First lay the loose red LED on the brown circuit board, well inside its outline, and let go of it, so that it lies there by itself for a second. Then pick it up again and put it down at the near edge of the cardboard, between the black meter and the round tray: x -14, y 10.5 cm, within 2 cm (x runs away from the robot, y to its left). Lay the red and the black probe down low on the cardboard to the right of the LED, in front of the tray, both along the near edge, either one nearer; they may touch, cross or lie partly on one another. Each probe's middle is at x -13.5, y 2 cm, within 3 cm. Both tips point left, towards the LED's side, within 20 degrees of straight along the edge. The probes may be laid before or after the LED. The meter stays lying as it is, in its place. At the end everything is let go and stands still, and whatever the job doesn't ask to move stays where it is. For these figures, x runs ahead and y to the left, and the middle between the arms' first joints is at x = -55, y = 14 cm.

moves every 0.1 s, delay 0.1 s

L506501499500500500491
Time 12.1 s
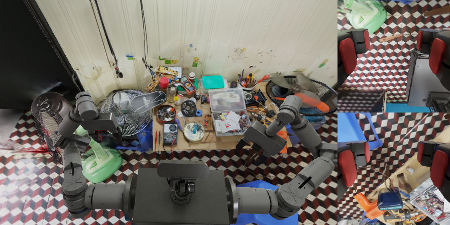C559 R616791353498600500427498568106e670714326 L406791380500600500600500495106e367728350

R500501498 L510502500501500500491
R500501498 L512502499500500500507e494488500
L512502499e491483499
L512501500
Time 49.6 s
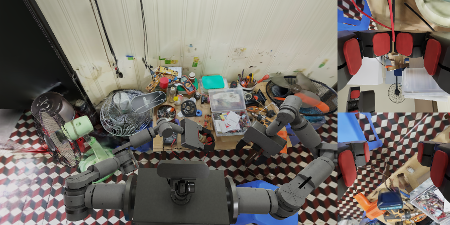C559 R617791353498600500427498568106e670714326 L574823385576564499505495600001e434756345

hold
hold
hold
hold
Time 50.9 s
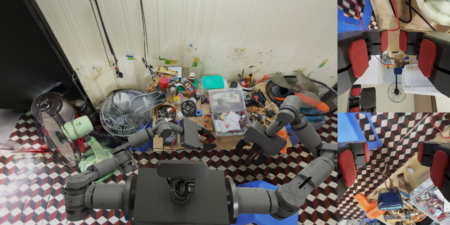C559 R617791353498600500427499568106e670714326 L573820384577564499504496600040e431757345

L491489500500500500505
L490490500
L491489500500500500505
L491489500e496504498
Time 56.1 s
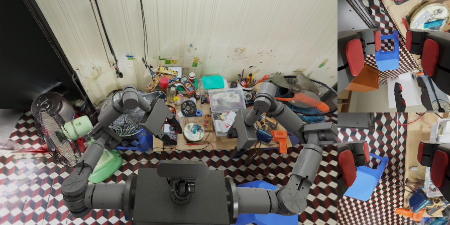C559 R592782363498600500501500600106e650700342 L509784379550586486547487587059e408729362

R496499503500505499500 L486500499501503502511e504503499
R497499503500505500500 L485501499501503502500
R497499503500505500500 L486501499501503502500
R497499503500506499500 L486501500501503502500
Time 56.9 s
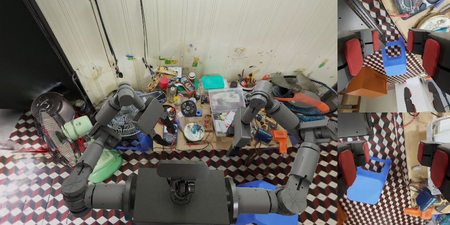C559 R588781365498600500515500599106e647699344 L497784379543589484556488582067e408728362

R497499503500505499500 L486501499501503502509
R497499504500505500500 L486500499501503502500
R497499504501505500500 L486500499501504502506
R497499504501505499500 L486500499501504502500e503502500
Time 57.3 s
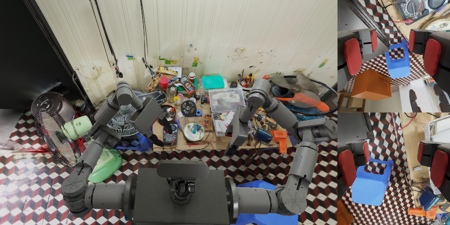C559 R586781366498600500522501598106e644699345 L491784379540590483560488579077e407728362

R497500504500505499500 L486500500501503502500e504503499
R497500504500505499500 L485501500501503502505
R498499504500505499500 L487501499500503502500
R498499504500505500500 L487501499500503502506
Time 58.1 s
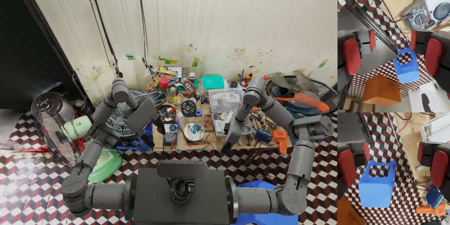C559 R582780368499600500536501593106e640698347 L479784379533593482567490573084e406727362

R497499505501505500500 L486501499501503502500
R497500505501505499500 L485500499501503502506
R498500504500505499500 L486500499501503502500
R497500505500505500500 L487500499501503502509
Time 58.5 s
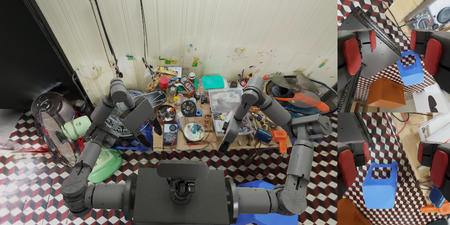C559 R580780369498600500542501591106e638697347 L474785378530594482571491570080e405726362

R496500507501505500500 L487500500500503502513
R496500507502505500500 L486501499500503502500
R496500507502505501500e502494498 L486500499501503502500
R496500507502505501500 L485500499501503502500
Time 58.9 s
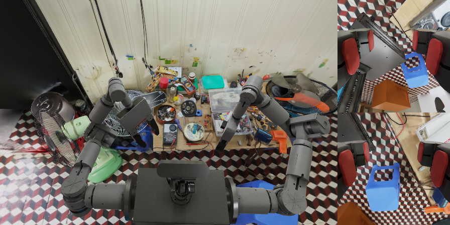C559 R578780371498600501548501588106e637697348 L469785378527594481574492567092e403725362

R496499507502505501500 L485500499501503502500
R496499506501505500500 L486501499501504502500
R496500506501505500500 L487501500501503501500e489494500
R496501507502505501500 L487500500501503501509e487494499
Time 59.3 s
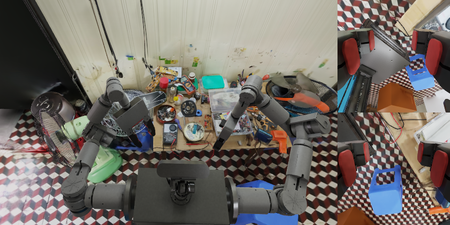C559 R575779373496600503554500584106e637696348 L462785378523596482577494563089e400724362

R496501508502505501500 L486500499501503502511
R496500508502505501500 L486500499501503502500
R497501508502505501500 L486500499500503502500
R497501508502505500500 L486501499500503502500
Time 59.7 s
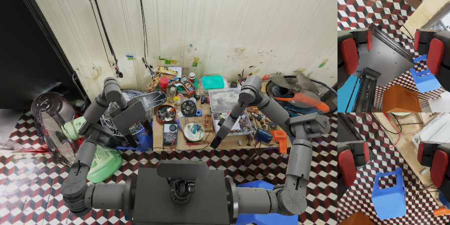C559 R573779376494600505560499580106e636696348 L456785378520596482580494559097e397723362

R497501508502505500500 L486501499501503502500
R496500508502505501500 L485500499501503502500e489494499
R496500508501504501500 L487500499501503502500e489492499
R497501508501504501500 L487500500501503502510
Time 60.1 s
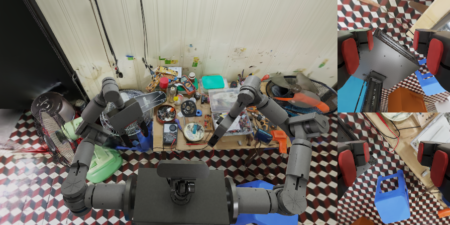C559 R571780378493600507565499576106e636696348 L449786378516597482583497556097e394722362

R497502508502505500500 L487500500501503502510
R496502508502505500500 L486500499501503502500
R496501509502505501500 L486501499501503502500
R497501509502505501500 L486501499500503502500
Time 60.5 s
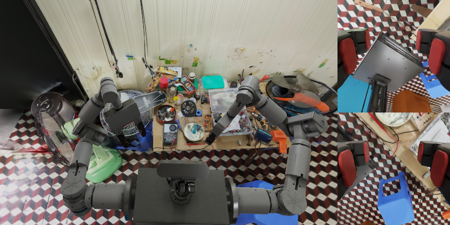C559 R568780380492599509569498572106e635697349 L445786378513598483585498553106e391720362

R497502509502505501500 L485500499500503502500e489494498
R497502509502505501500 L486500499501504502500e488493497
R497501508502505500500 L488500500501503501500
R495501510502506501500 L493500500
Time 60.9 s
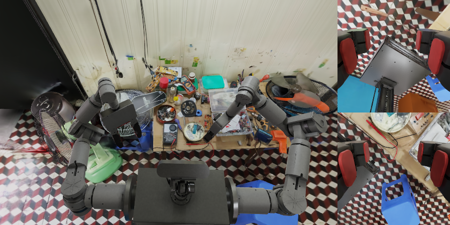C559 R566780384491599512575499567106e634697349 L438786377509598483588500548106e387718361

R493502512502507502500 L497500500
R494503513502507501500
R493503513503508501500
R493502512503507501500
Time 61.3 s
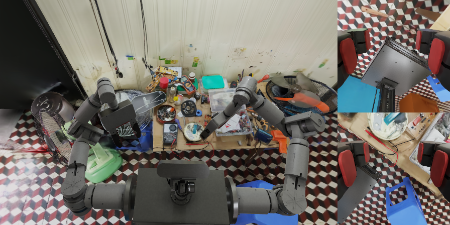C559 R562781388490598516581499559106e633698349 L437786378508598484588500547106e386718361

R494502513502507501500
R494502513502508502500
R494502513503508502500
R494502513503507501500
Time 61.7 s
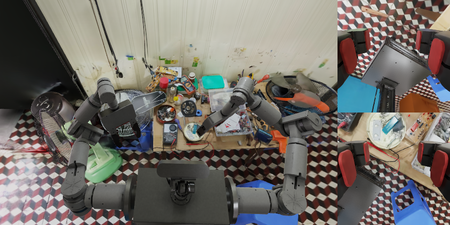C559 R559782392489597520587500550106e631698350 L437786378508598484588500547106e386718361

R494502512503507501500
R494502512503507501500 Le497495500
R494502513502507501500 Le497495500
R493502513502508502500
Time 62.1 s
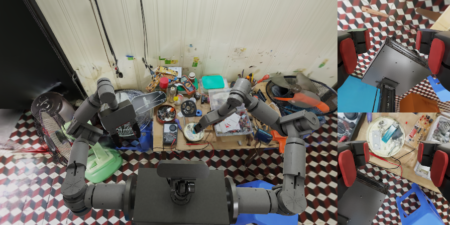C559 R555782397489596524591501541106e629699351 L437786377508598483588500547106e386718360

R494502514503508502500
R494502513503507501500
R494502513503507501500
R493502513503507501500
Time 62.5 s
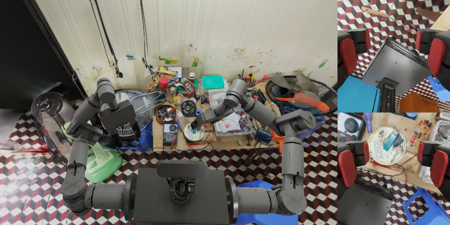C559 R551783401488595528595502531106e626700352 L437786377508598484588500547106e385718360

R494502513503507501500
R493502513503507502500
R494502513502507501500
R495503513503508501500
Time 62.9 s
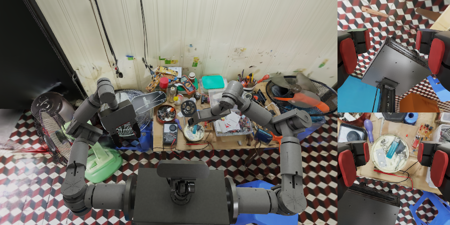C559 R548784406489594532598505521106e623701352 L437786377508598484588500547106e385717360

R495503514503508502500
R494503514503508502500
R495504514503508501500
R497503512503506501500
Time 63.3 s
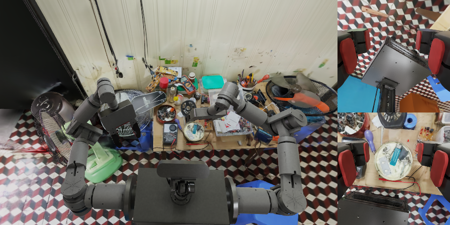C559 R544786410490593537599507509106e619702353 L437786377508598484588500547106e385717360

R498504512503506501500
R498507513503507501500
R498507514503506501500
R498507514503506501500
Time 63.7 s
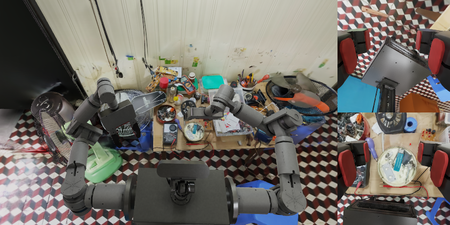C559 R542788414491591540600509501106e617703353 L437786377508598484588500547106e385717360

R499506513503506501500
R500508512503505500500
R502510512503504500500
R503511512503503500500
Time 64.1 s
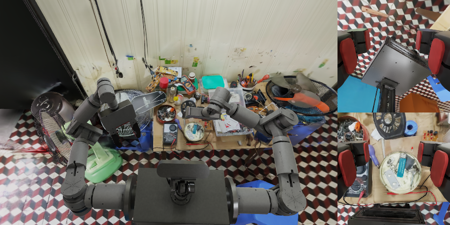C559 R540791418493590544599512493106e614706354 L437786377508598484588500547106e385717360

R504511512503503500500
R503510512503503500500
R503509512503503500500
R503508510502503500500
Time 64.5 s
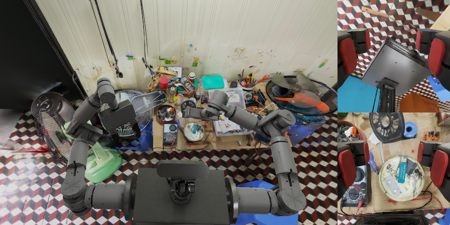C559 R541796422494588547598513488106e614709354 L437786377508598484588500547106e385717360

R504505507
R503504507502501499500e500506500
R504506508502501499500e500507500
R504507508502502500500
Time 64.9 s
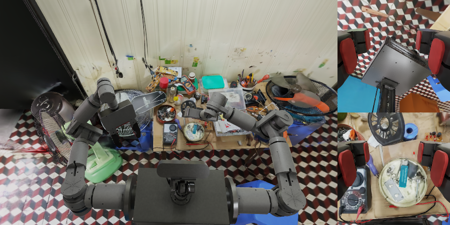C559 R541799424495587548598513486106e613711354 L437786377508598484588500547106e385717360

R504505508
R504504507502501500500
R504504506
R504504507502501499500
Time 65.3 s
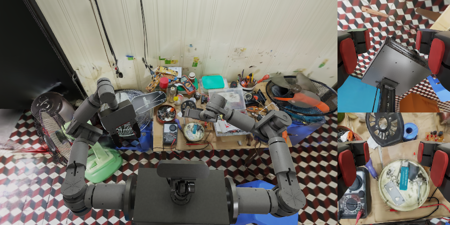C559 R541801425495587549598515484106e613714354 L437786377508598484588500547106e385717360

R504504507
R504503506502501499500
R503502505
R504502505501501500500
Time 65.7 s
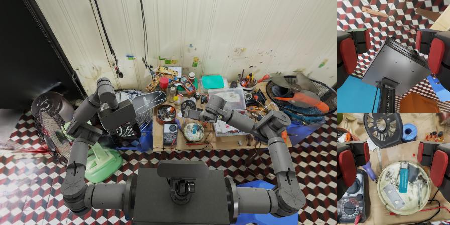C559 R542803426496586550597515483106e613715354 L437786377508598484588500547106e385717360

R504502505
R503502505
R503501505502501499500
R504501505
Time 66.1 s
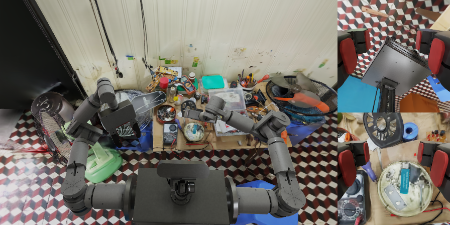C559 R542804427496586551597515482106e613716354 L437786377508598484588500547106e385717360

R504501505
R503501505
R503501505
R504501505
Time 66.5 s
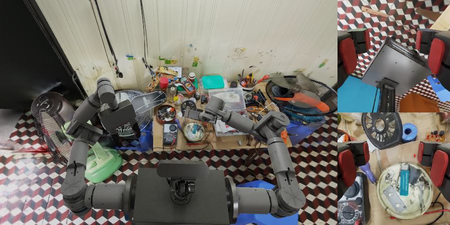C559 R542805428496586551597515481106e612716354 L437786377508598484588500547106e385717360

R504501505501501499500
R503501505
R504501505
R503501505502500500500
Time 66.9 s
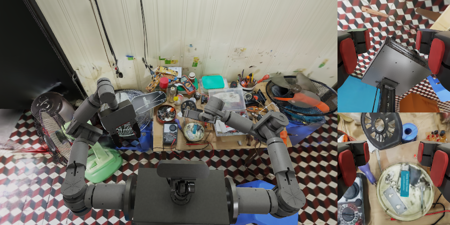C559 R542806428497586551597515480106e612717354 L437786377508598484588500547106e385717360

R503500504
R504499504
R504499504
R504499504
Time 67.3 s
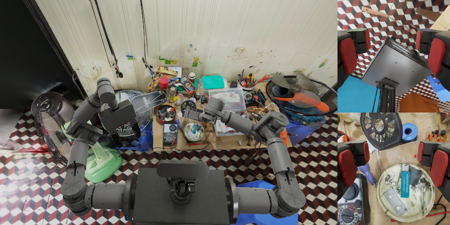C559 R542807428497585552597516480106e612717354 L437786377508598484588500547106e385717360

R502499502
hold
hold
hold
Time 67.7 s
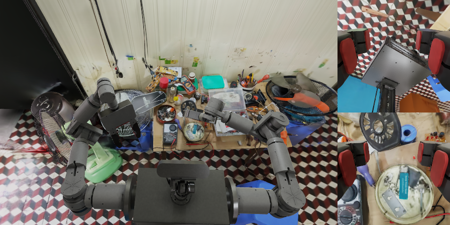C559 R543806429497585553597515480106e613717354 L437786377508598484588500547106e385717360

hold
R499502501
R499504502
R499504501
R500503501
R499503502
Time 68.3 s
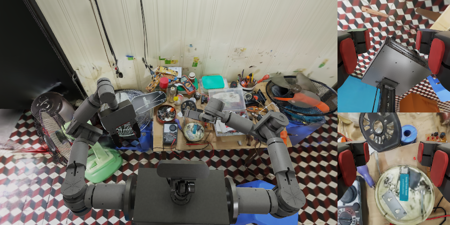C559 R543807430497585553597516480106e613717354 L437786377508598484588500547106e385717360

R499503502
R500502501
R500502501
R500502501
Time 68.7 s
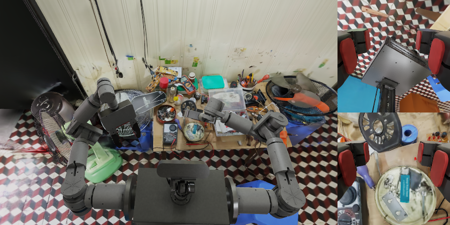C559 R543808430497585553597516480106e612718353 L437786377508598484588500547106e385717360

R500502501
R499502501
R500502501
R500502501
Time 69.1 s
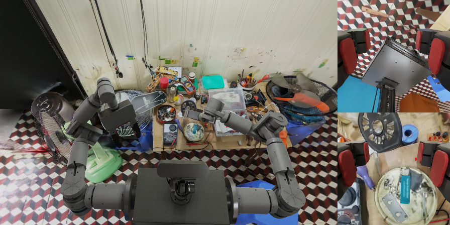C559 R542809431497585553597516480106e612718353 L437786377508598484588500547106e385717360

R500502501
R499503501
R499502501
R499502501
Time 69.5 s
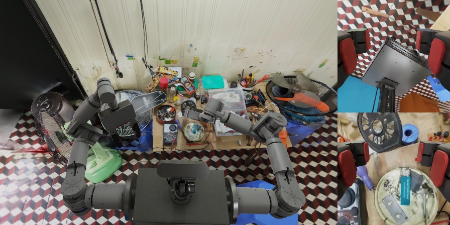C559 R542810431497585553597516480106e612719353 L437786377508598484588500547106e385717360

R500501500
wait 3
R500501500
R499501499
R499501499
R499502499500500499500
R499502499
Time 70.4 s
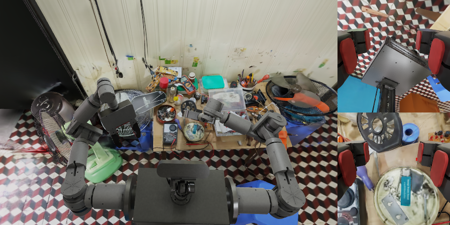C559 R542811431497585553597515480106e611719353 L437786377508598484588500547106e385717360

R499502499
R499502499
R500502500
R500503500
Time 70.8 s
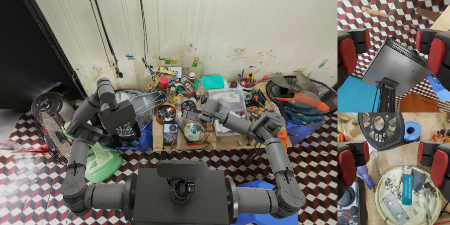C559 R541812431497585553597515481106e610719353 L437786377508598484588500547106e385717360

R500502500
R500502500
R500502500
R500502500
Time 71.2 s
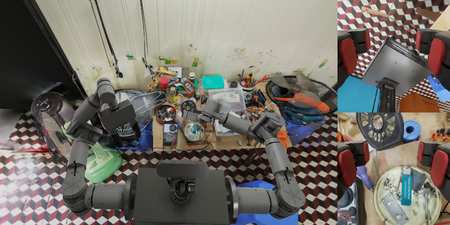C559 R541813431498585553597515481106e610720353 L437786377508598484588500547106e385717360

R500502500
R500503500
R500502500
R500502500
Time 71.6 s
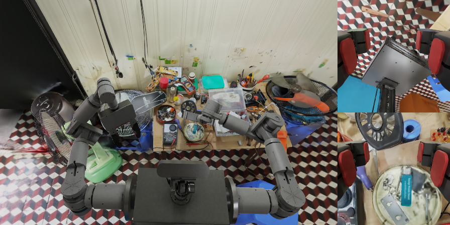C559 R541814431498585553597515481106e610720353 L437786377508598484588500547106e385717360

R501502501
R500502500
R500500500
hold
R500499500
hold
R499500500
R498501501
R498500502
R498500502
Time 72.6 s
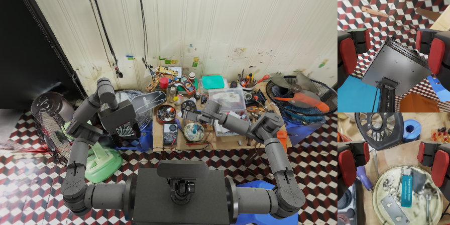C559 R541814431498585553597515480106e610721353 L437786377508598484588500547106e385717360

R498500502
R498500502500499501500
R498500502
R499501502
